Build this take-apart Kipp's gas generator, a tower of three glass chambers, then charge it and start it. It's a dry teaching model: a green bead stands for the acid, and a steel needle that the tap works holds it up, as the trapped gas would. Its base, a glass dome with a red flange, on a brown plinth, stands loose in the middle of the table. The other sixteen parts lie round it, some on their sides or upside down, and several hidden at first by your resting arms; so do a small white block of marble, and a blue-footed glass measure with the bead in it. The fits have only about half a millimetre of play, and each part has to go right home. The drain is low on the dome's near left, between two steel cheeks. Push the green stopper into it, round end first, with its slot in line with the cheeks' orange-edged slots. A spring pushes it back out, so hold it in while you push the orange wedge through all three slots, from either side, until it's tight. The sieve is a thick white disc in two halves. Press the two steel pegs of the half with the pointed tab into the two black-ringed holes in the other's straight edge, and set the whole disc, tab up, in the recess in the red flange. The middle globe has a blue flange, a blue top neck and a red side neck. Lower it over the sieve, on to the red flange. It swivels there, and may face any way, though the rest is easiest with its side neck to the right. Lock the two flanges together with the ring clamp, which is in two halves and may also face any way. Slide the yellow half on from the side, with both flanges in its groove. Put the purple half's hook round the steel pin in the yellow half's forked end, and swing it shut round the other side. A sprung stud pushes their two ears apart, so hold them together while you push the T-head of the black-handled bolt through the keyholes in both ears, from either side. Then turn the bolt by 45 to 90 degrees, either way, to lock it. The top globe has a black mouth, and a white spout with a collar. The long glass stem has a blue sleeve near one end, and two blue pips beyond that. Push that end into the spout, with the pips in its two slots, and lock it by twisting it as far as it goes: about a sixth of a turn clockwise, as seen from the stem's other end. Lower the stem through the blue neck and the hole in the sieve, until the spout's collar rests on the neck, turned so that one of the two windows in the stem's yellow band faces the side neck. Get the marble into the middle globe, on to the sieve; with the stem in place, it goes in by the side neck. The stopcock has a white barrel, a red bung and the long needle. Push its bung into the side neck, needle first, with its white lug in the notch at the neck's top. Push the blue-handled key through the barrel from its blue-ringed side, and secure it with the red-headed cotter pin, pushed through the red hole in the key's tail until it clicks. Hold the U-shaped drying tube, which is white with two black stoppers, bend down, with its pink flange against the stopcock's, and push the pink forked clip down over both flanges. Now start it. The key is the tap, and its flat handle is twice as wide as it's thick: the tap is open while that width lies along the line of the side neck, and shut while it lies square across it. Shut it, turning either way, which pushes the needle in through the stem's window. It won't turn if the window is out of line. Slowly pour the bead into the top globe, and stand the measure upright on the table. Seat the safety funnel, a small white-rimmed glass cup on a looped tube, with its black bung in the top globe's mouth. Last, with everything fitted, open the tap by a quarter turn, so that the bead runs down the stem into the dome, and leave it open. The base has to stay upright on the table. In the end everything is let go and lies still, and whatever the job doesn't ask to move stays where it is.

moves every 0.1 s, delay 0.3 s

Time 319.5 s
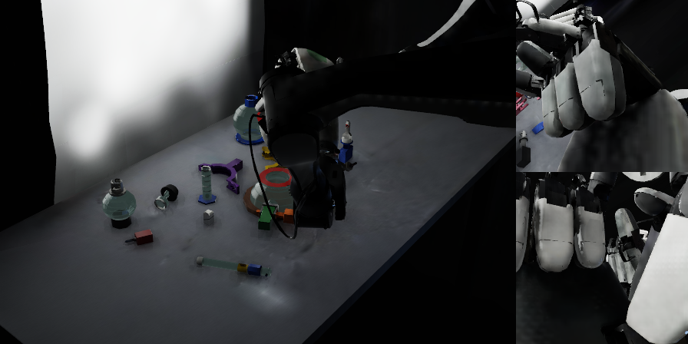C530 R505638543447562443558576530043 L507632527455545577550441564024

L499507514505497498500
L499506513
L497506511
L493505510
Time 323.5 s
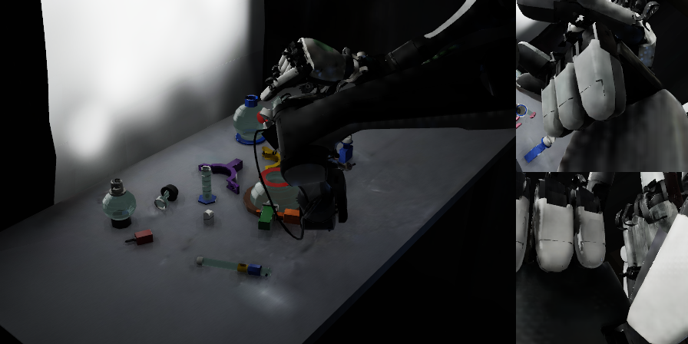C530 R511632548448562442558576529055 L506638540454540579545434560014

R500500498
hold
hold
hold
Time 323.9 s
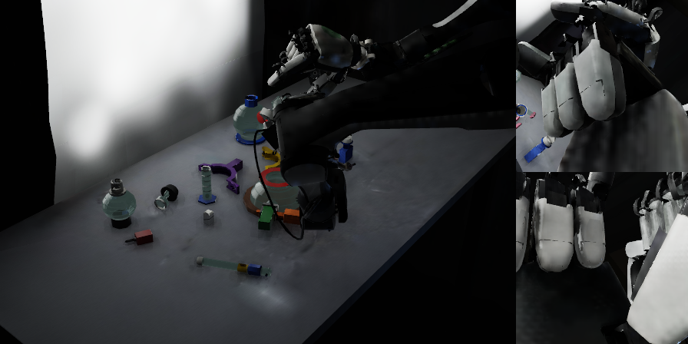C530 R512629552446563444558576529055 L506638540454540579545434560014

L500500499500498497490
L500500497499496495490
L504502497498494490490
L508504497497492486490
L511506497497492484490
L514506498497493483490
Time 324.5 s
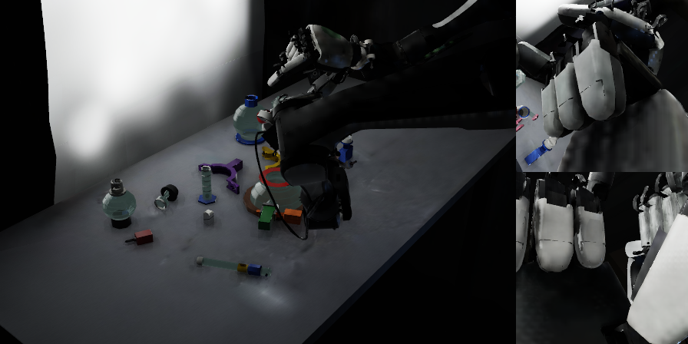C530 R512629552446562443558576529055 L505639539452545575536432564014

R501501501502499497500 L515507498496494483490
R502502501503498493500 L517508499495494483490
R504501504506498489500 L517509498495494484490
R505500507509498486500 L518509497495494484490
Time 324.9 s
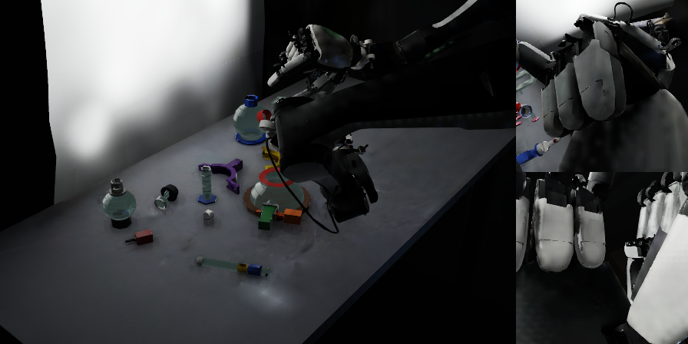C530 R512630551448563443558575530055 L507643537454560565511431572014

R506499510511498485500 L518509496495495484490
R505497510511497486500 L518509496495495484490
R503498508512497487500 L518510495494494484490
R501499507512497488500 L519510495494495484490
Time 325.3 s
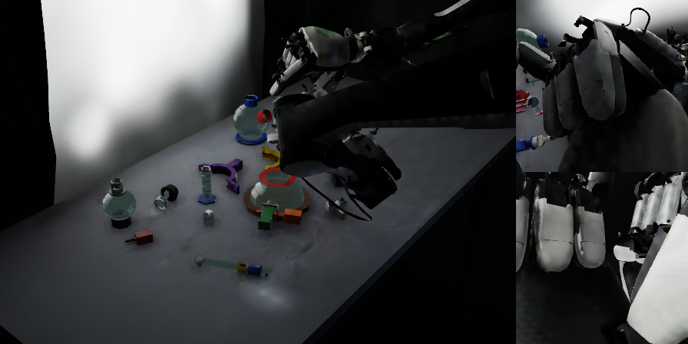C530 R515632550466577446570559540055 L512649535463575554488438578014

R500502506512496488500 L521509496494495484490
R500504505512495488500 L521509495494495485490
R499508504512495488500 L522508495494495485490
R499510502512494488500 L522509494494495485490
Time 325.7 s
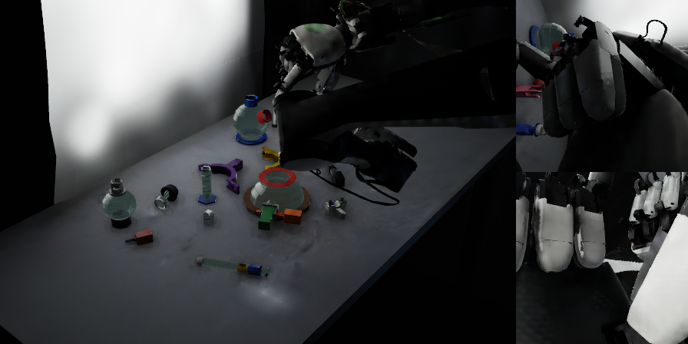C530 R518633552487589456578537551055 L517654532477587542467452581014

R499514501512494487500 L523508494494495484490
R500516501511494487500 L523507494494495484490
R501518500511495487500 L523505495494495485490
R503521500511496486500 L523505495494495486490
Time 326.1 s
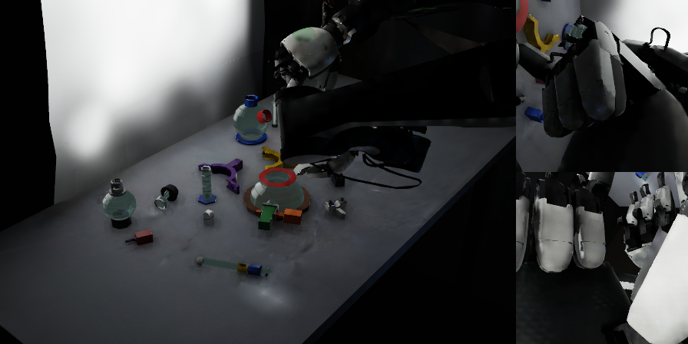C530 R519639554508595470580512559055 L525660528494595531451470582014

R504524498510495486500 L519506497496496488490
R504525497508495487500 L514506498497497491490
R504521496506496490500 L509505498497498494490
R504519495504497492500 L505506500499499497490
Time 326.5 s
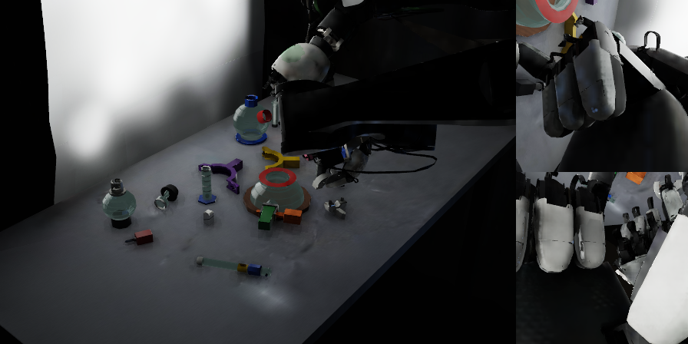C530 R521647555528595484577488563055 L533664525511597522440489580014

R504516495503497494500 L503506501
R504514496502497495500 L502507500500500499490
R504512497502498495500 L502507498
R503510498502499496500 L501506499
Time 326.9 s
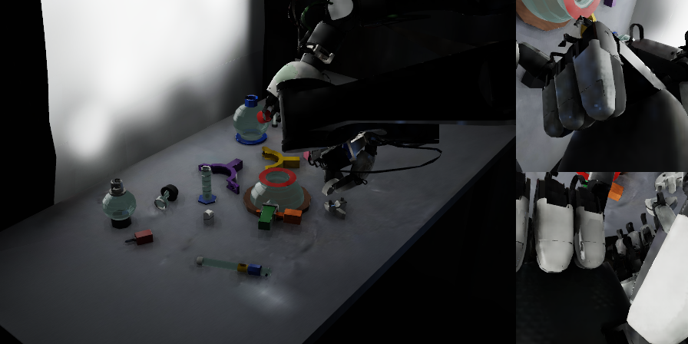C530 R522653554539592491572476565055 L535665525516597521439493579014

R502509498502499497500 L501505499499500499490
R503509497501499496500 L501505499
R503509498501499496500 L501505500
R502507499501499497500 L500505499
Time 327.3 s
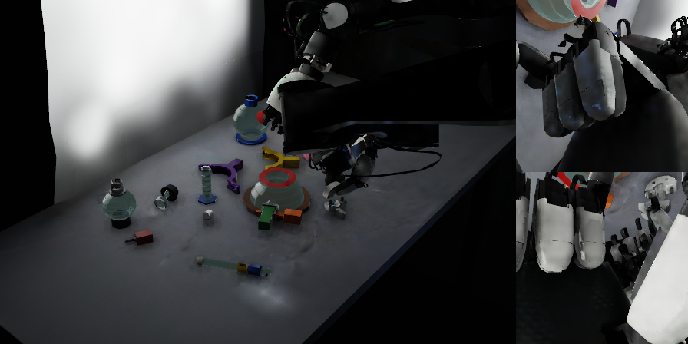C530 R523657553543590494569471566055 L536667524517596520438495579014

R501504499 L500503500
R501502500
R501502500
R501502501
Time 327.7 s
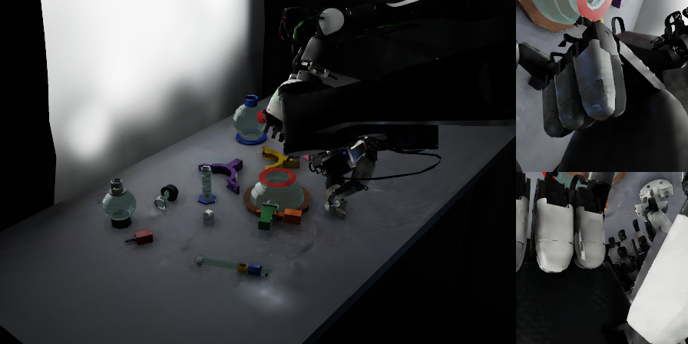C530 R524659552547588496568468566055 L536668524518596520438495579014

R501502501
hold
hold
hold
hold
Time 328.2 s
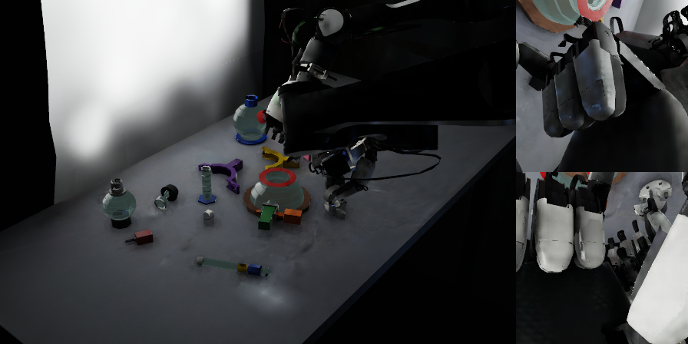C530 R524659552547588496568467566055 L536669524518596520438495579014

R498492502501503502500 L501499501499499501490
R496485503501506504500 L501498501498499502490
R489475498499509509500 L504496504495498506490
R482467495496511513500 L505495506493498509490
R478465493494510515500 L507499507497499505490
R478467491493509516500 L508505505
R486478494496505511500 L503505501
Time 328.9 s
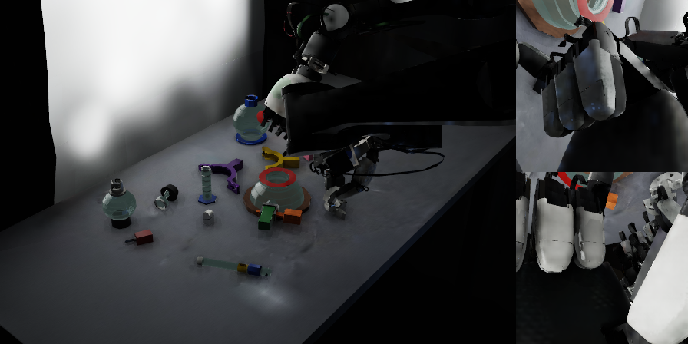C530 R521653551539591490577474559055 L536668524509599513437496577014

R488478494495505510500 L499503499
R484473492493507512500
R488479494494505510500
R487476496494506511500
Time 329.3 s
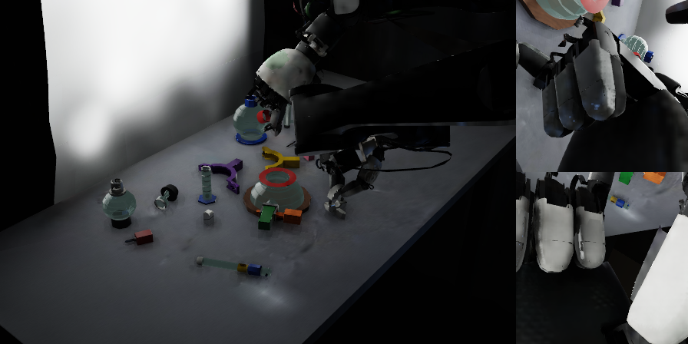C530 R514643548523595479584491553055 L538669525509599513437496578014

R485471495492508512500
R484467496491510513500
R485464497490511514500
R487466501490512513500
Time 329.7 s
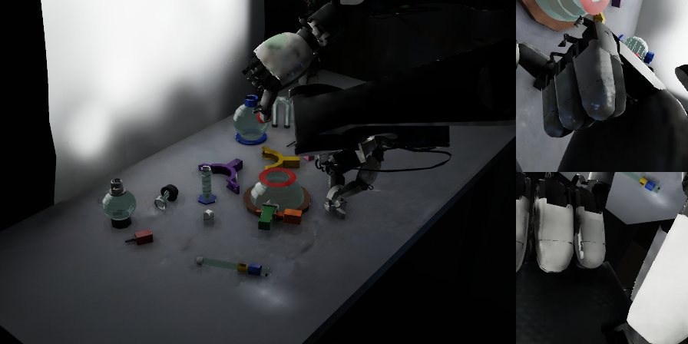C530 R509634545507595469589509545055 L538669525509599513437496578014

R489467503490513512500
R492469507490514511500
R494471508490514510500
R497475512490515508500
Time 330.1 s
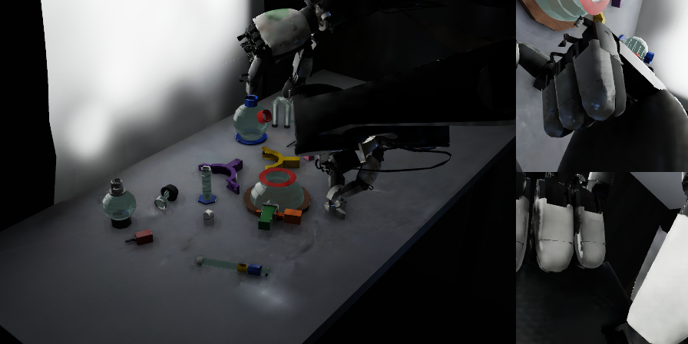C530 R503622544485589458591529529055 L538669525509599513437496578014

R500479513489516506500
R504485516489517504500
R506489518490517503500
R510496520494517500500
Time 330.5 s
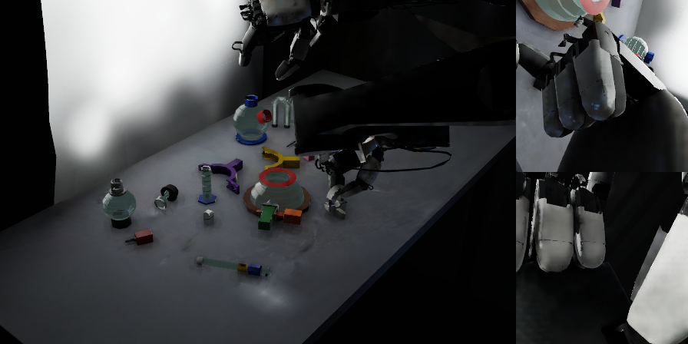C530 R501612548467581452591541506055 L538669525509599513437496578014

R514502520493517496500
R519508514489516493500
R520511512490515492500
R524517511492515490500
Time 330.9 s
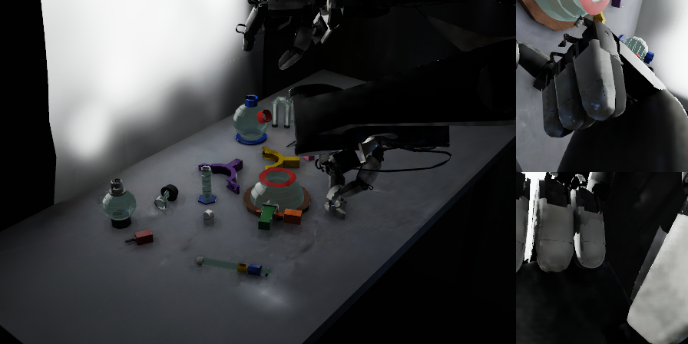C530 R504611555456575451590540480055 L538669525509599513437496578014

R527521509493514488500
R518514504495508492500
R519514501495506492500
R525519501495507489500
